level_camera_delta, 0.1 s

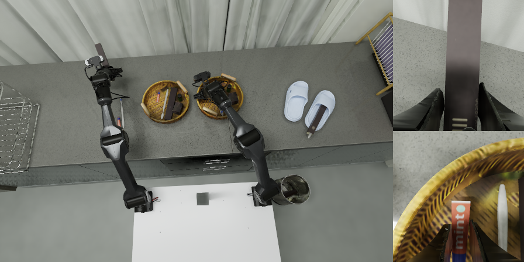R 17 975 548, -14 90 41, 95 1 31, 14. L -474 887 637, -25 65 72, 94 -1 34, 27. Camera 1017, -3 94 33, 100 3 0

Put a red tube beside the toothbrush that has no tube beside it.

R501514499499501499493 L500500500500500500498
